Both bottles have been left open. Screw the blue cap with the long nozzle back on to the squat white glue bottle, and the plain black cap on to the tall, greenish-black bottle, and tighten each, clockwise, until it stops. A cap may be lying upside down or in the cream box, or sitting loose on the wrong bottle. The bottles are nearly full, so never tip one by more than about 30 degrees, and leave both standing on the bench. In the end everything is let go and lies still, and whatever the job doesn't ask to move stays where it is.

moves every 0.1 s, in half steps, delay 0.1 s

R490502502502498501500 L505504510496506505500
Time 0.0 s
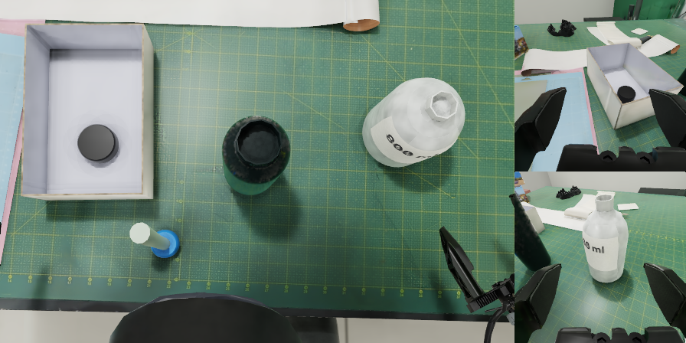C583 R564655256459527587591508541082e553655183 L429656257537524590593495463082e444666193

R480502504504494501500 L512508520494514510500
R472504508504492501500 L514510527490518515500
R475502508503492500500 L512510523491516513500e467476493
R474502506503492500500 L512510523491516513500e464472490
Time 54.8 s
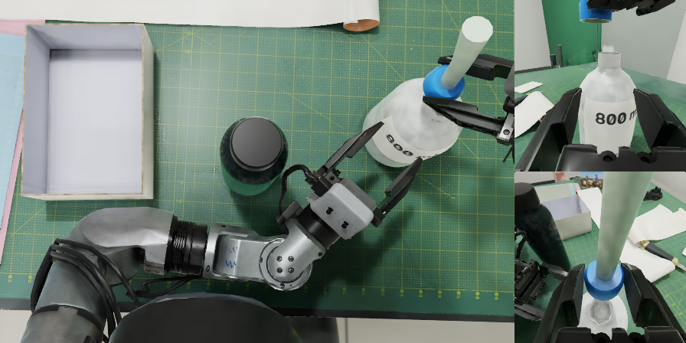C583 R546638287417542537541501591035e577625224 L545657275569488571572500430051e467660247

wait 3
L500500500502500501531
L500500500502500501531
L500500500500500500519
hold
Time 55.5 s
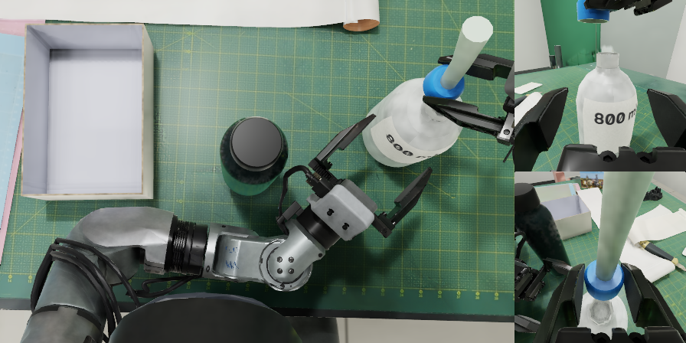C583 R546638287417542537541501591035e577625224 L545657274570487571571500430079e467660247

hold
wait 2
L508498509
L517496517
L522494527
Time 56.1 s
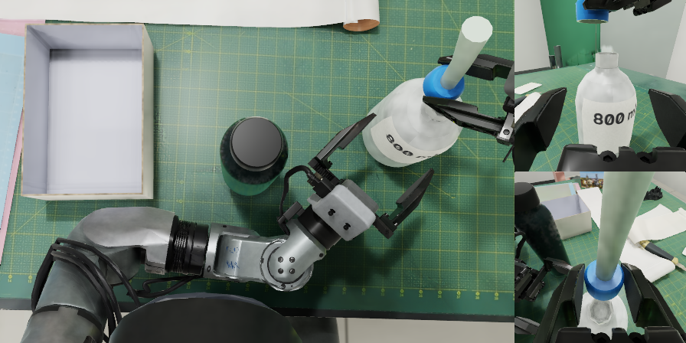C583 R546638287417542537541501591035e577625224 L546656275570487570571501430081e467660247

L519496527
L518498526
L516500524
L515500523
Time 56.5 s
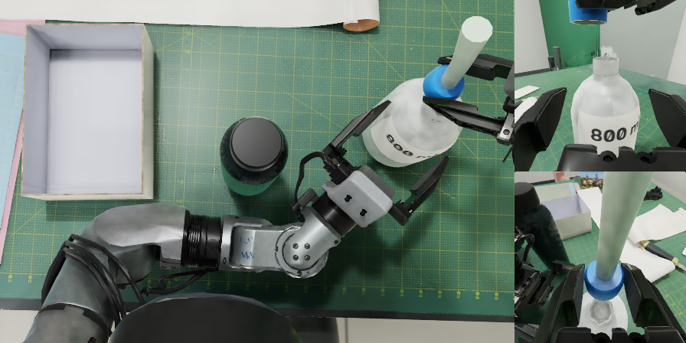C583 R546638287417542537541501591035e577625224 L550656278570487570571501430081e471659248

L513502522
L513500519
L511500518
L509500518
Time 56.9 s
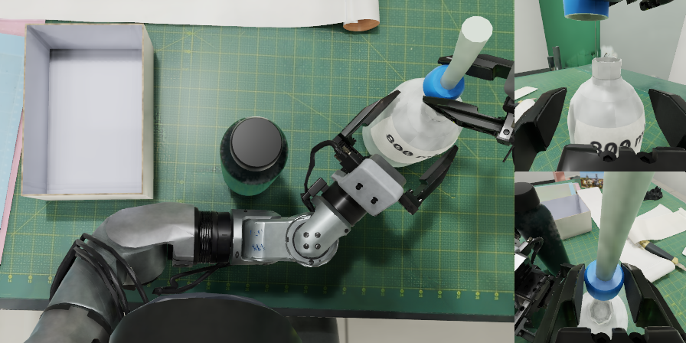C583 R546638287417542537541501591035e577625224 L553656281570487570571501430081e474658247

L508502515
L507502514
L508502512
L507500511
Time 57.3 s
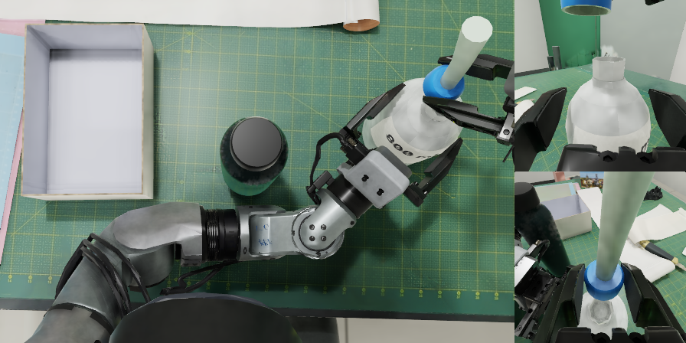C583 R546638287417542537541501591035e577625224 L554657283570488571571501430081e475658247

L507500511
L507502511
L505500510
L504502508
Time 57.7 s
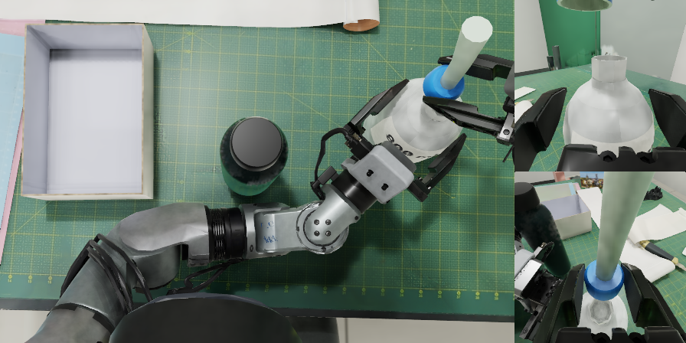C583 R546638287417542537541501591035e577625224 L555658284570488571571501430081e477658246

L502504507
L502508504
L502510504
L502510504
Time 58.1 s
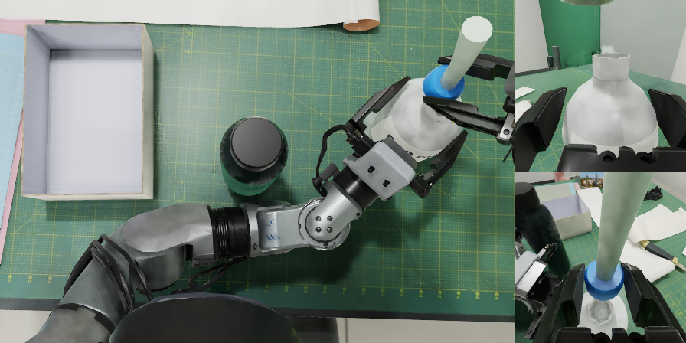C583 R546638287417542537541501591035e577625224 L556658285570487571571501430081e478658246

L500512503
L499512502
L499510502499500502481
L499510502499500502481
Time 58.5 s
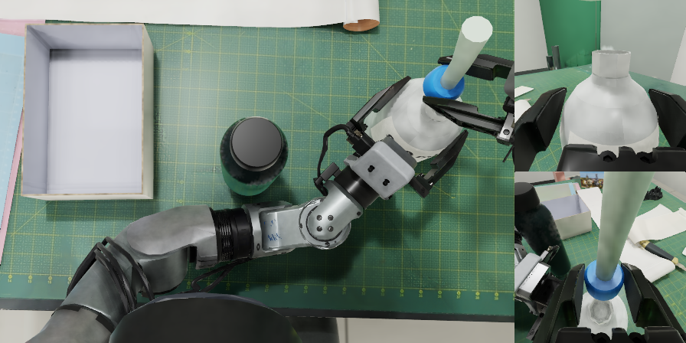C583 R546638287417542537541501591035e577625224 L556659285570487571571500430080e479658245

L499508502499500502485
L499508502499500502487
L499508502499498502488
L499508502499498502488
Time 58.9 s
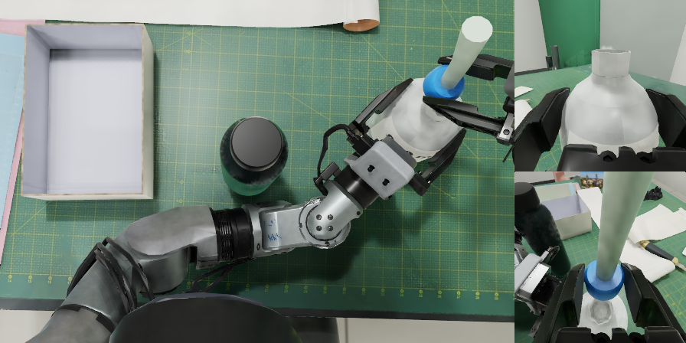C583 R546638287417542537541501591035e577625224 L556659285570486570571500429075e479658245

L499508502
L497506500
L497506500
L497506500
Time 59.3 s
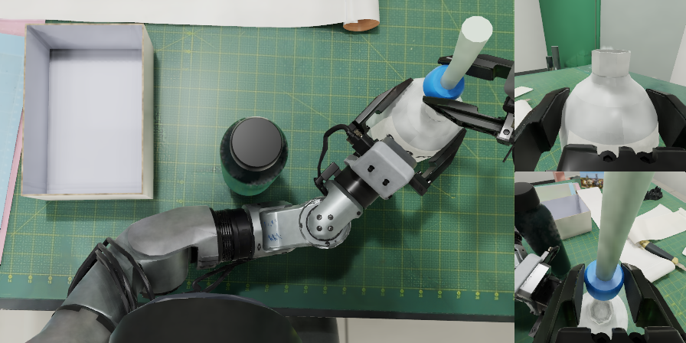C583 R546638287417542537541501591035e577625224 L556659285570486570571500430075e479658245

L499506502
L500504500
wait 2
R516506490497496497490
R534514482492494494490
R530524486494496495490
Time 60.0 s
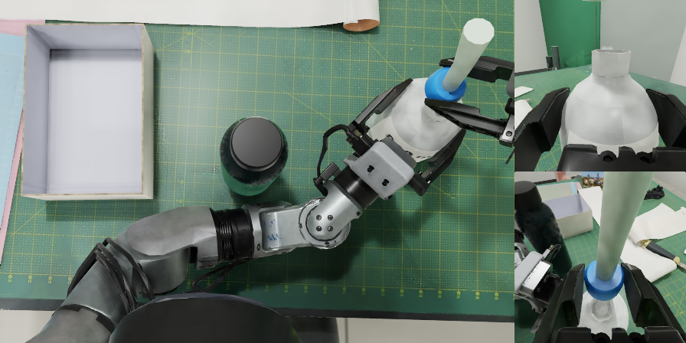C583 R547638286417543535540502592035e578625224 L556659285570486570571500430075e479658245

R516528493
R503528497
R500526497
R500522500
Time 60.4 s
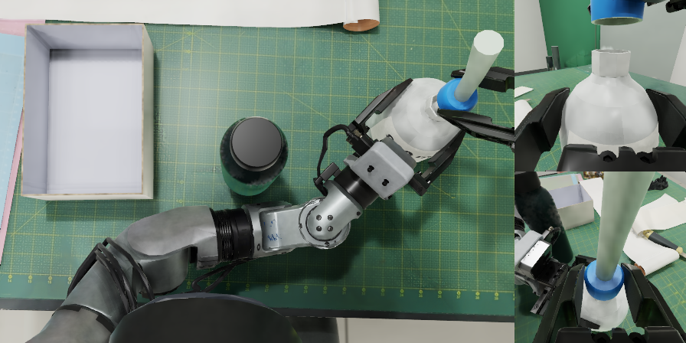C583 R551642285417545534539503592035e578625224 L556659285570486570571500430075e479658245

R499518502e500494497
R499516502e500492497
R497514500
R496510502502508504490
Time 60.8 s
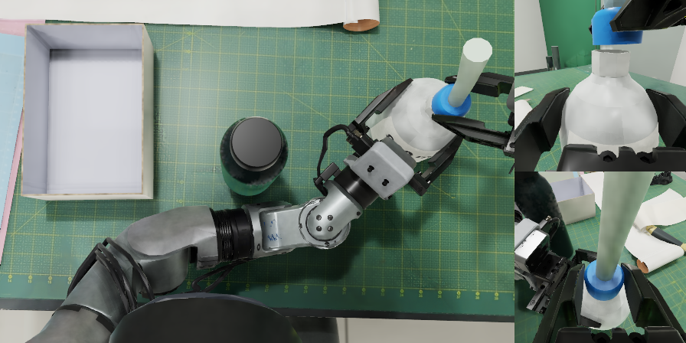C583 R550646284418547532538503592035e578625223 L556659285570486570571500430075e479658245

R497510503502516504490
R499516502499522502490
R500518503497524500490
R500514503499524502490
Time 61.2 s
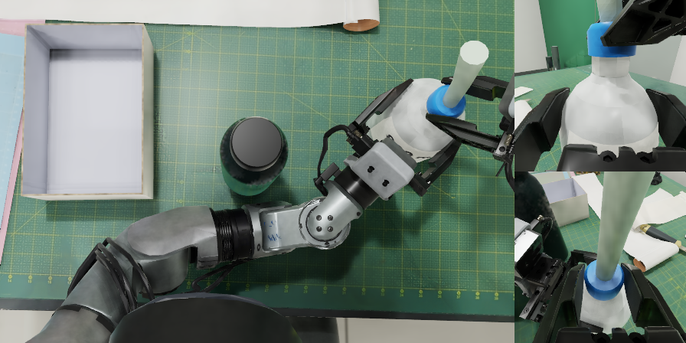C583 R550648285421546540546502589035e578625220 L557659285570486570571500429075e479658245

R499506504502524501490 L497504503
R499508504502530501490 L497504503
R502510504502536501490 L497504503
R500506503500526503490 L497504503
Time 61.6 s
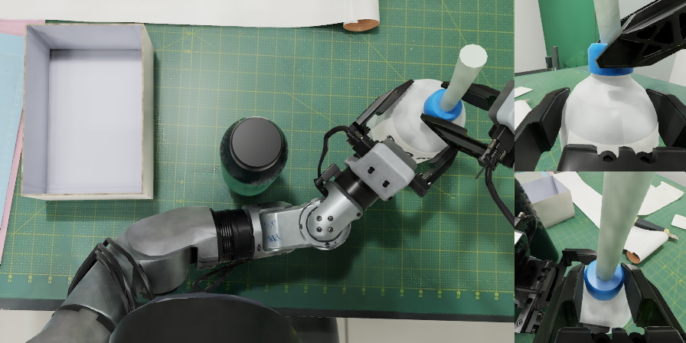C583 R550650285429546553560501580035e579623214 L557659285570486570571500429075e479658245

R500500503499526502490 L497502503
R503500503499534502490 L497502503
R507502504499542502490 L497502503
R506502502499544502490 L497504503
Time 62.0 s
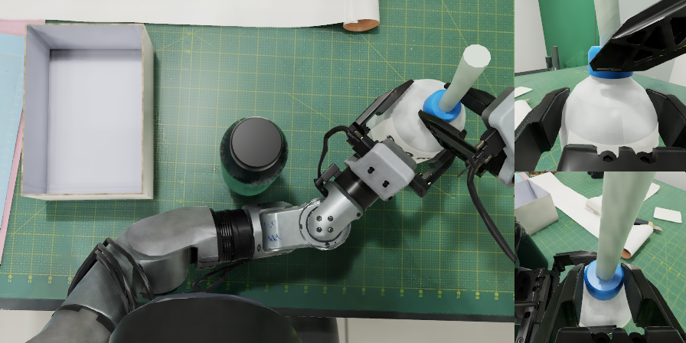C583 R551651286439546565573501568035e579622209 L557659285570486570571500429075e479658245

R507500504499544502490 L497504503
R509500502499546502490 L497502503
R507502501499530502490
R506502500499516502490 L499504502
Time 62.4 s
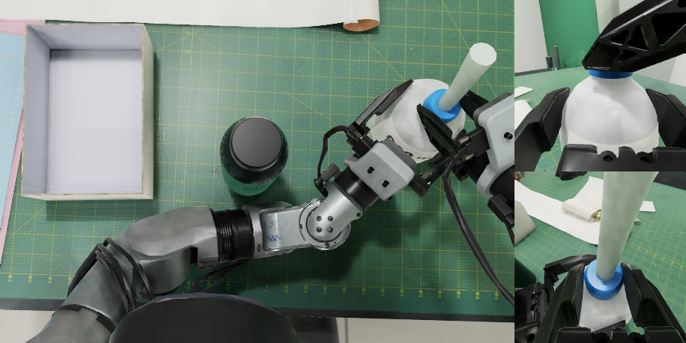C583 R551651286457546577588501548035e579623205 L556659285570486570571500430075e479658245

R506502500 L499504502
R506502500 L497504503
R506502500
R506502500 L499504502
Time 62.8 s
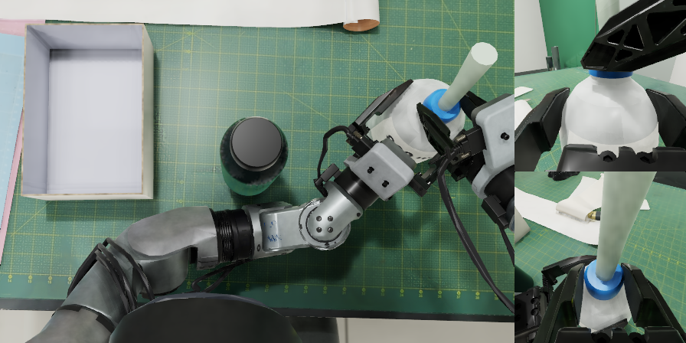C583 R551651286459546579589501545035e579623205 L556659285570486570571500430075e479658245

R506502500 L499504502
R503502500 L499504502
L499504502
R501502498500500500524 L497504503
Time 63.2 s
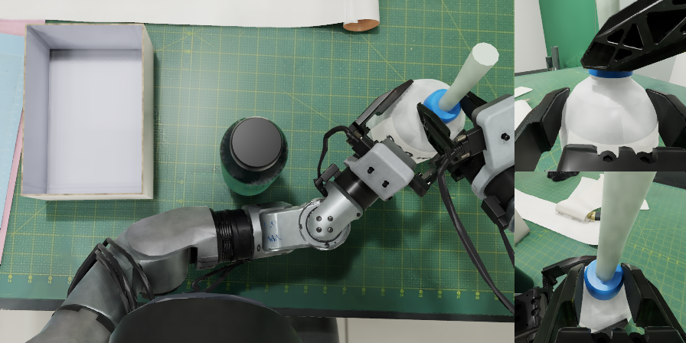C583 R552651286460546579590501545035e579623205 L556659285570486570571500430075e479658245

R501502498500500500524 L499504502
R500502500500500500520 L499502502
L497504503
L497504503
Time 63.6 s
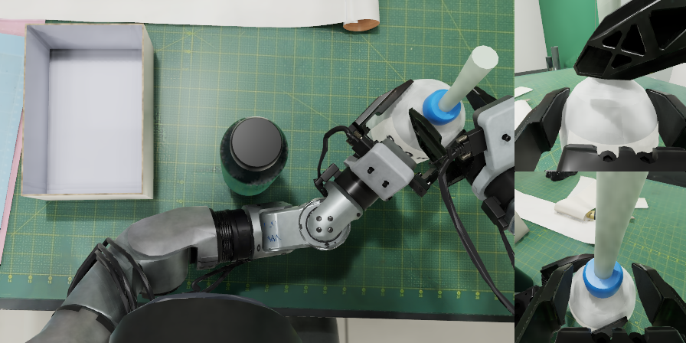C583 R552651286460546579590502544057e579624205 L556659285570486570571500430075e479658245

L499504502
L499504502
R495494503507484501500 L497504503
R492492504513470503500 L499504502
R497496503515464504500 L499504502
R498502499512462508500 L497504503
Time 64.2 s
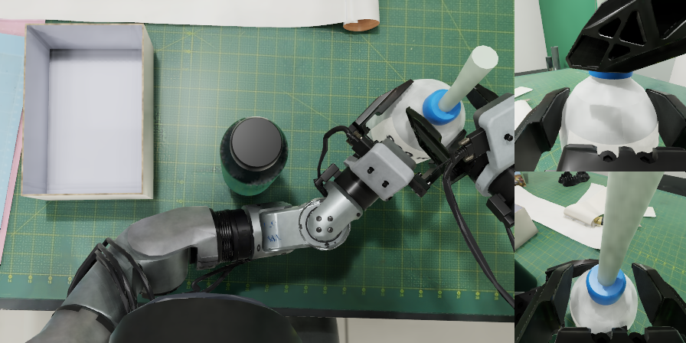C583 R550650287451541577584501554057e579625206 L556659285570486570571500430075e479658245

R500506494511462509500 L497504503
R500508494509462511500 L499504502
R499508492508462509500 L499504502
R499510492507462511500 L497504503
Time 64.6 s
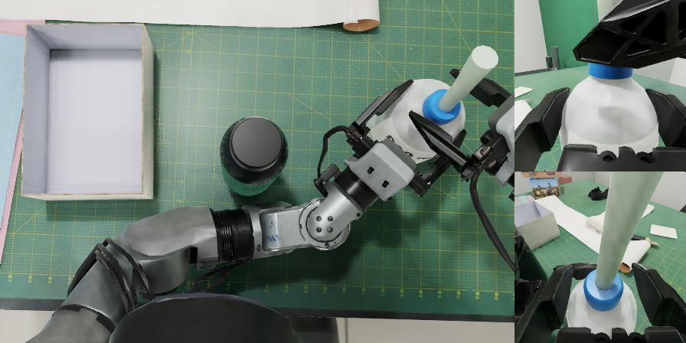C583 R549648287431531566569500572057e579629210 L556659285570486570571500430075e479658245

R501512490505462510500 L497504503
R499512489504462511500 L497504503
R499512489504462511500 L499504502
R501510490504462511500 L499504502
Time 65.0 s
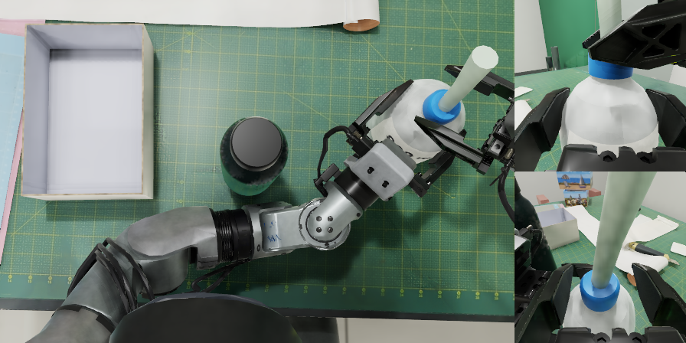C583 R549648286416522550551500586057e577634217 L556659285570486570571500429075e479658245

R502512491499476507500 L497504503
R504510493496488502500 L497504503
R501508493 L497504503
L499504502
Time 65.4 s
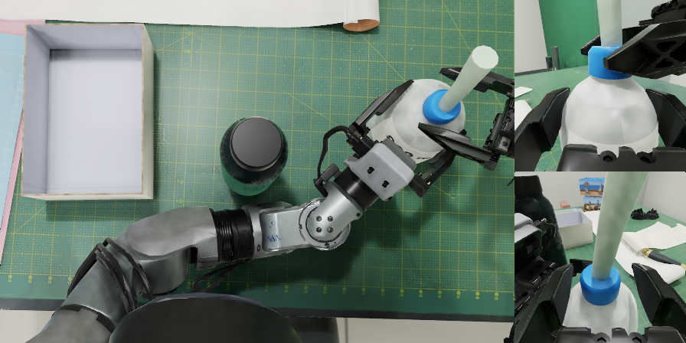C583 R549650285409518539539502592057e576638223 L556659285570486570571500429075e479658245

L497504503
R497498500 L497504503
R497496500 L499504502
L499504502
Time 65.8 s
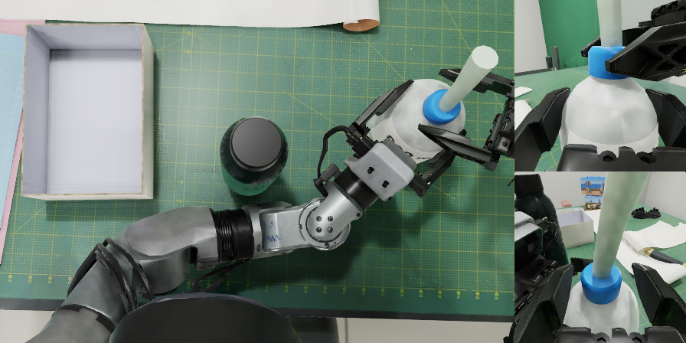C583 R549650285409518538539502592057e575638223 L556659285570486570571500429075e479658245

L497504503
L497504503
R500500500500500500460 L497504503
R500500500500500500460 L499504502
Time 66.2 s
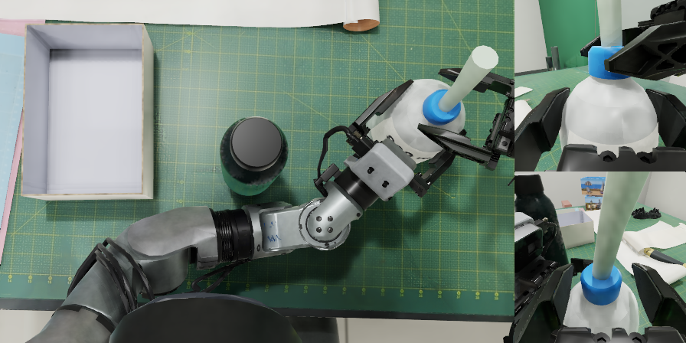C583 R549650285409518538538502592051e575638223 L556659285570486570571500429075e479658245

R500498500500500500460 L497504503
R500498503503502500466 L497504503
R500498503503502500466 L497504503
R500498503503502500466 L499504502
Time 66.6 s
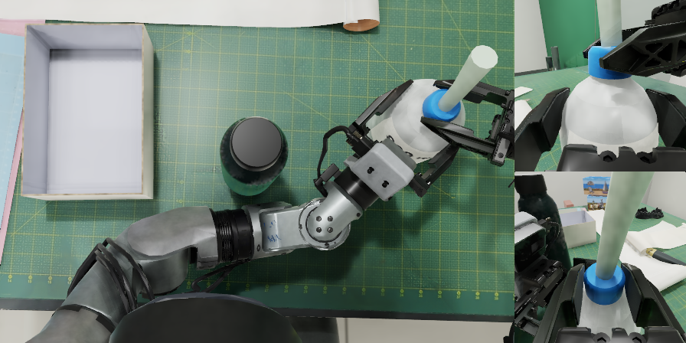C583 R549650285409518536537502593035e576637223 L556659285570486570571500430075e479658245

R502500504500518500490 L500504503
R503504505500534500490 L500504503
R504506508500544500490 L500504503
R504506508499546502490 L497502503
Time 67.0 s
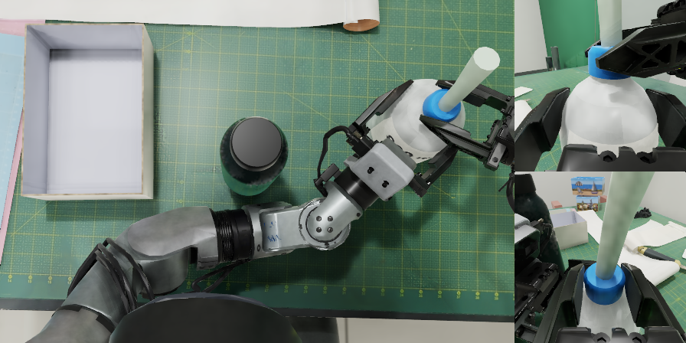C583 R549650285414518548549501587035e577637218 L556659285570486570571500429075e479658245

R504504508497548500490 L499502502
R505506507497548500490
R505502507498548499490 L499502502
R506504505498548499490 L499502502
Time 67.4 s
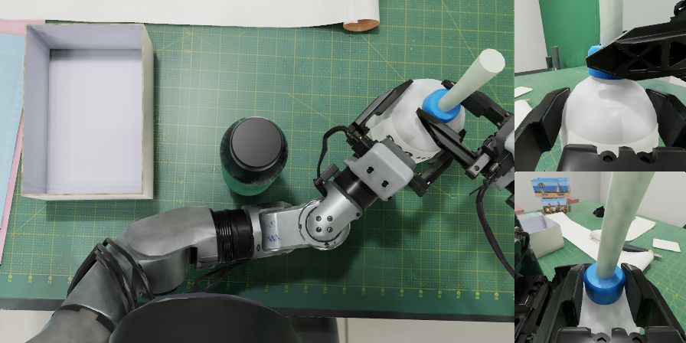C583 R550650286431517570571500570035e578634208 L556659285570486570571500430075e479658245

R508504506497548500490
R509506505497548500490
R509506502497532500524
R506506500497516500524
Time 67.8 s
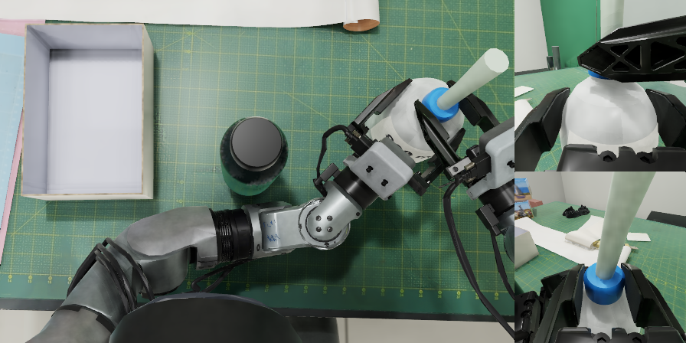C583 R551650288452518586587500548036e577633202 L556659285569486571571499430075e479658245

R504506498497504500520
hold
R501502496
R501502496
